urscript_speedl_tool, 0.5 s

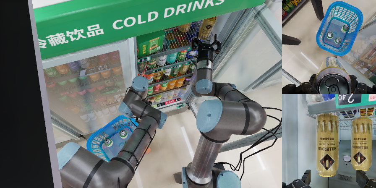R 342 977 681, 14 -1 99, -99 0 14, 87. L -4 1245 384, 0 100 -1, -85 0 52, 67. Camera 1302, 0 94 34, 100 0 0

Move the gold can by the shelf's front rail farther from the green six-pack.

speedl(in_tool([0.003, 0.138, -0.009, 0.00, 0.00, 0.00]), a=5) # right
rq_move(3) # right
speedl(in_tool([0.000, 0.000, 0.000, 0.00, 0.00, 0.00]), a=5) # left
rq_move(124) # left
